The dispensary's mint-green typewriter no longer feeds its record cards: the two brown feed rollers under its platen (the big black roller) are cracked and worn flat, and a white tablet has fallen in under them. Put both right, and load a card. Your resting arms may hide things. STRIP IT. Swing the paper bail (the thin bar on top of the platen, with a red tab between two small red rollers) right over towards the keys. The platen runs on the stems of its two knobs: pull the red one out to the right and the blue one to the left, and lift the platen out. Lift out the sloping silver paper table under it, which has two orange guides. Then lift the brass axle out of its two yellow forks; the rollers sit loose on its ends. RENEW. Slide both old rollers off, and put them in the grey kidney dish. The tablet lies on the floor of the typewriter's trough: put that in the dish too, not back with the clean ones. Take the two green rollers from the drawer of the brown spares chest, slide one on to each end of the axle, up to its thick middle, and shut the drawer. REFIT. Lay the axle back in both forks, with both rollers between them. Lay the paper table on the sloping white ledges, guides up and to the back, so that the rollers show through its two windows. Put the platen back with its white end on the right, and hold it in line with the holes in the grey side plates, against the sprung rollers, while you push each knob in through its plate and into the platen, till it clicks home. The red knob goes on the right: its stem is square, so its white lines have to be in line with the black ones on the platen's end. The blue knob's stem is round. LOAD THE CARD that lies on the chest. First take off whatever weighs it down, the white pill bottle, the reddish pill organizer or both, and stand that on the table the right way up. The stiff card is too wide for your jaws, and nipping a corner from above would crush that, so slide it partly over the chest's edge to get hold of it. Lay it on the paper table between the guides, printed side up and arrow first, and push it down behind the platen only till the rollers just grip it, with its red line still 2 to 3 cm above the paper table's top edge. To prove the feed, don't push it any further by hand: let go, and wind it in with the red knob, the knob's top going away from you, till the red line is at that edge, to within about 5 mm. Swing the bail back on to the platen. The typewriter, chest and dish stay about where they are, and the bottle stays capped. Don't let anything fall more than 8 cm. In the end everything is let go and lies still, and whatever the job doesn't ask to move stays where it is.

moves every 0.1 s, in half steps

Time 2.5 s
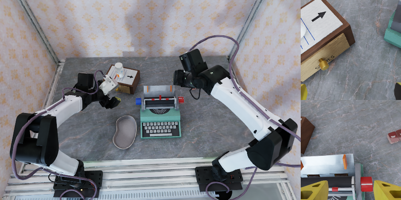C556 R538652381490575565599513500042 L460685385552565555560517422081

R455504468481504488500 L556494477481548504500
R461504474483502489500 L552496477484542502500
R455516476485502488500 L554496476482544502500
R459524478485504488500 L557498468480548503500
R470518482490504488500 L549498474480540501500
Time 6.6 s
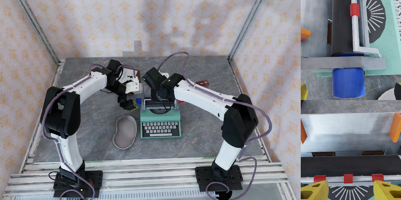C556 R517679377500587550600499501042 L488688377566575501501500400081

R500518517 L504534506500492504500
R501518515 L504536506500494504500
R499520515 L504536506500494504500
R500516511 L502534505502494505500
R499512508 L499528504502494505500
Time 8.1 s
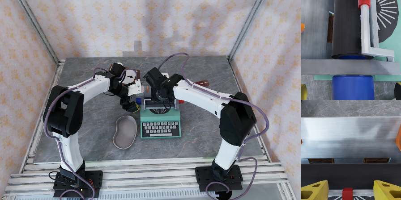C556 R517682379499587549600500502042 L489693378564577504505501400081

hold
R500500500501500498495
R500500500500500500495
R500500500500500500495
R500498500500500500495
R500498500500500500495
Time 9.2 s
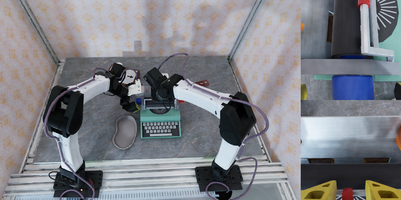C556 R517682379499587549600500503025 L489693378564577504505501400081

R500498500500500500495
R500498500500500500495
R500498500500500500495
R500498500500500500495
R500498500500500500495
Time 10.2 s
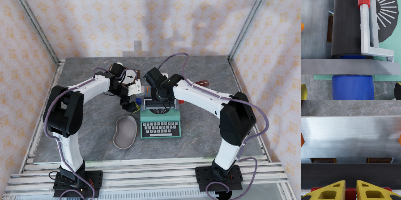C556 R516682379497587549600501503009 L489693378564577504505501400081

R506498500501502496495
R506500500501502496495
R506500500501502496495
R504492478497500497509
R502486456493500497500
R503484437488500498500
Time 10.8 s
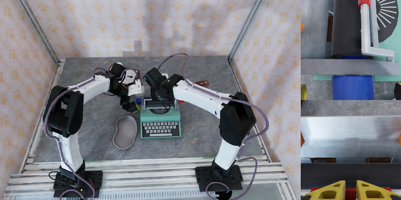C556 R516682379499587549600500503009 L489693378564577504505501400081

R506484419485500499500
R506492401478498500500
R506502391476498501500
R506520391473498503500
R505534393471496502500
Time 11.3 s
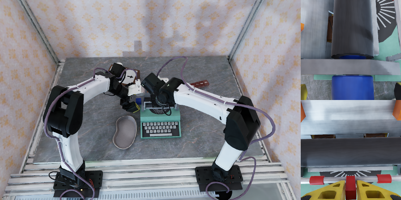C556 R516680370500588547600499501009 L489693378564577504505501400081

R507552398470496501500
R506566401466496500500
R504562416468496500500
R505572427468496500500
R504578433468496500500
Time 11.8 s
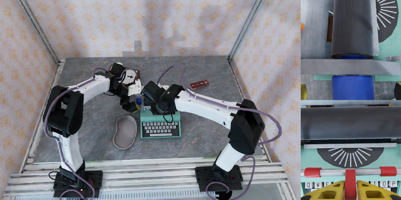C556 R517684361499591541600500502009 L489693378564577504505501400081

R505582438468498500500
R504566450472500500500
R502558467478500500500
R503554475483500500500
R502556477483500500500
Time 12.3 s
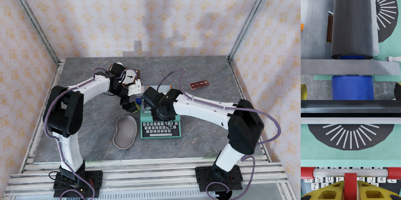C556 R517691355499595532600500504009 L490693378564576504505501400081

R503556482483502500500
R504550489487502499500
R503546493489502500500
R504542495491502501500
R503534497493502502500
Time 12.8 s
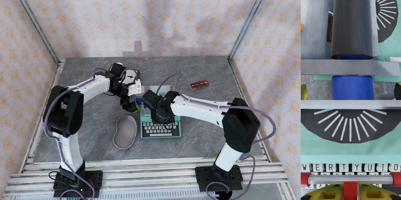C556 R517696353500596527600499503009 L490693378564576503505501400081

R503528497495502502500
R504524500
R504524500
R504524500
R504522500
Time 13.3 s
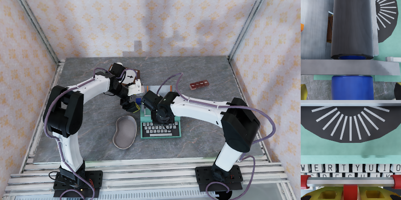C556 R517697353499596526600500503009 L490693378564576503505501400081

R504518500
R504510501
R504504501
R504502501
R504502501
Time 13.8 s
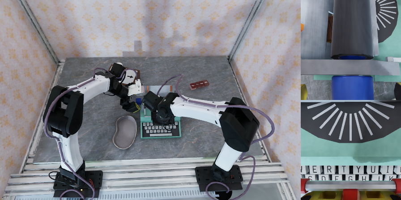C556 R517699353499597525600501503009 L490693378564576503505501400081

R504502501
R504500501
R504500501
R504500501
R504500501
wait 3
R504498501501500498527 L500500500500500500460
R504498501501500498527 L500500500500500500460
R496496499502500501516 L500500500500500500460
R482490502504498506500 L500500500500500500479
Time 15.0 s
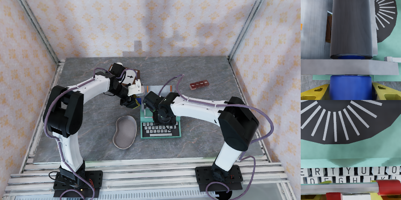C556 R520700353502597523600497502035 L490693378564576503505500400034

R482490502504498506500 L499500502500500500487
R482490502504498506500 L499500502502500501487
R484490502504498506500 L499500502500500500487
R483468494504498506500 L482500502
R483448483502498505500 L467500502
R495422485503490508500 L454500502
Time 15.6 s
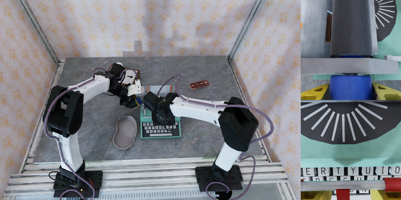C556 R517699353501597526600498503035 L489693378565576503504501400034

R511400487503482510500 L447498499500498500490
R533402498503468510509 L439500498
R541414505503456508509 L439496498
R544436513503446508511 L432496499502498505490
R539450509502440507506 L428496498502496505490
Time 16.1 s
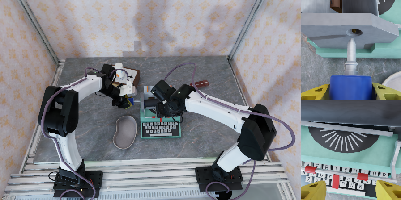C556 R523683358490594534598503519048 L478695378565576503506499400034

R535462505501434509509 L422496502503490503490
R531472503500432511506 L421496506504486501490
R526480504502430511509 L417496515506478502490
R519480505505428515506 L417498522506472500490
R515480506506428517509 L416498528506470500490
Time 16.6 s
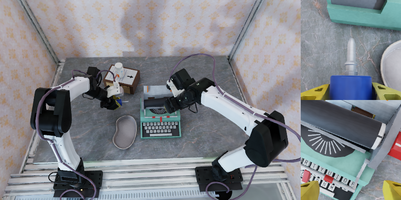C556 R533679365479592532588503548062 L463698378563577509519496402034

R510478506507428520506 L415498536508466501490
R508478507508426523509 L416496541510464502490
R506480507508426523506 L414498540510464502490
R505480508510426525507 L411498541509462504490
R503482510510426525500 L410498545509462504490
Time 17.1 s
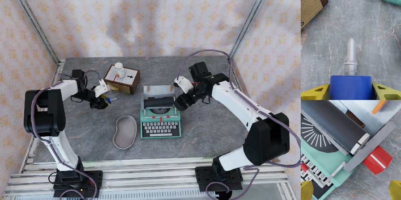C556 R541678371464589527567504574074 L447700383560577522539496408034

R499486513510426525500 L409500542509462504490
R500486511510426525500 L407504541509462505490
R500488506507426526500 L405508541509460505490
R503492503507426526500 L405510541506460507490
R504498501506428528500 L408516540504462506490
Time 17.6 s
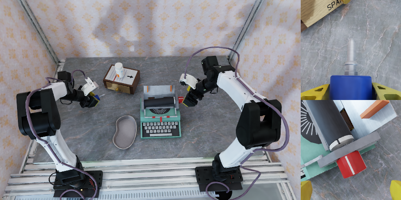C556 R548681379452586518537501593075 L431701388554576537559498419034

R504502500504430527500 L410520538504464506490
R499510497504432529500 L420534536502466505490
R493518495504434529500 L428544532500470504490
R474518484500450528500 L446548524500478504490
R459512473498464527500 L461546519500484504490
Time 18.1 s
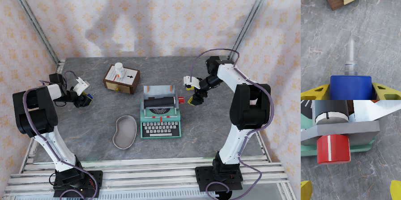C556 R552689384445583504504497600075 L421706392547576545570498429034

R451502471495478524500 L470544516502488505490
R449502472493486523500 L475540516502490505490
R452502473491490522500 L475532514502492507490
R457508473490494522500 L476526512502492507490
R461508474488496521500 L478522513502492507490
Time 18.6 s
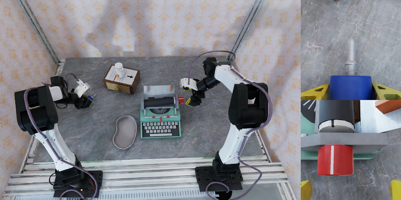C556 R548690384443582503498494600075 L420710393546576546572498430034

R459510473488496521500 L479524511502492505490
R459510473486496520500 L479526509500492504490
R459510473486498520500 L480526507500494504490
R461512474484498520500 L479524509500494504490
R461508472484498520500 L479522509500494504490
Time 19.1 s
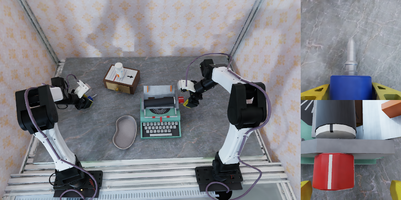C556 R546693384443582503496493600075 L420712393546576546572499430034

R465504474484498520500 L480520507500494504490
R468500471484500520500 L480518507500494504490
R472498472484500520500 L480516507500494504490
R473498470484498520500 L480516507500494504490
R473496470484498520500 L480516507500494504490
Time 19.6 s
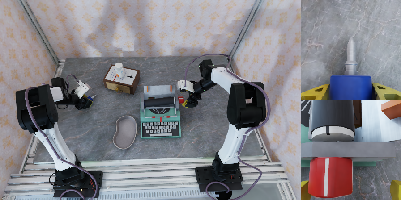C556 R545694384443582504497493600075 L419713393546576547572499431034

R473496470484498520500 L483514506500494504490
R474496473485498518500 L487508506500494504490
R479494477488498515500 L494502504
R484494481489498511500
R491494486493500508500
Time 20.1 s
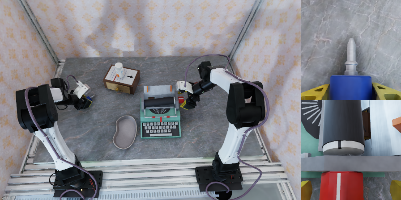C556 R542694381437578499496498600075 L417714394543576548574501433034

R495496490
R500498496
hold
hold
hold
R503498503
hold
R503498503
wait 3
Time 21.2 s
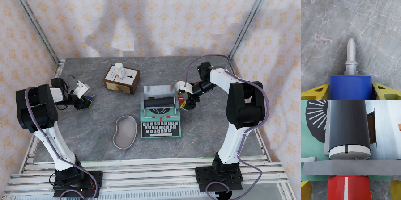C556 R542694380436576497496500600075 L417714394543576548574501433034

R501498503503500499460 L499502497500500500529
R501498503503500499460 L499502497500500500529
R501500503503500499463 L500500500500502500520
R501498503503500499484 L502492507
R501498503503500499486 L502492507
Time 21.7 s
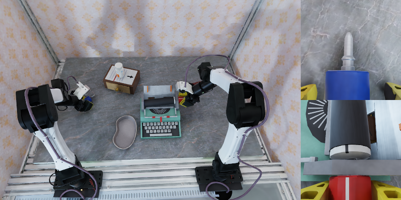C556 R542694380436576497496501600035 L417715393542577547575500433061

R501498503503500499486 L502492507
R501498503503500499486 L502492507
R524500505 L497474501
R545500506 L493454495
R560500506 L501432498
R571500504 L507410503
R573500505501500498490 L528398522507498498508
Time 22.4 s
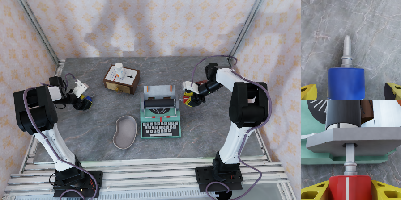C556 R550694380436577499499500600035 L417709393542578547574500433063

R574502507 L547402533507496498508
R556502504 L548430527503494497500
R544518513498506499490 L551444528499492497506
R535532520497516501490 L547446533498488499506
R530540527497520501490 L544442541500486500500
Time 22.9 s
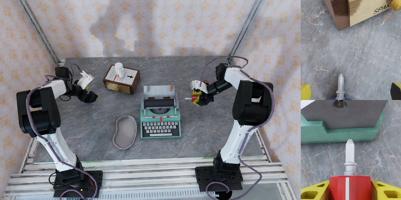C556 R560695383437577504503498600035 L427699399543577548574500433074

R534554534497528501490 L552436548502486501506
R535562537497532503490 L553436546502486501506
R531558537497532503490 L546440543500486500500
R523554530499524502490 L547444544500484500505
R512548524501516503490 L549450545498484499505
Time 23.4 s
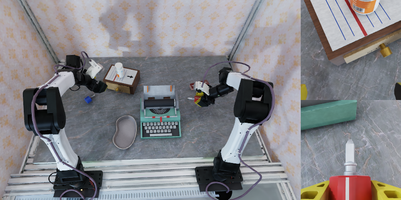C556 R565703387438577513519499598034 L439688408541576551576502435082

R507542516499508502490 L545462539496484499500
R506542513499506502490 L548466542496484499500
R505540508 L544474541494484500500
R504540506 L543476540494484500500
R505532504 L528486528496486500500
